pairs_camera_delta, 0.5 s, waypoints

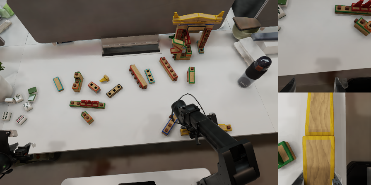R 285 178 870, 52 35 78, 9 88 -46, 31. L -439 202 673, 2 -22 98, 100 0 -2, 44. Camera 903, -2 -46 -89

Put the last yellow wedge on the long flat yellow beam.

R: position x=-5 y=+12 z=+10 rotation rx=-1.6 ry=-2.5 rz=+1.8 grip=-12 | L: position x=+0 y=+0 z=+0 grip=+1
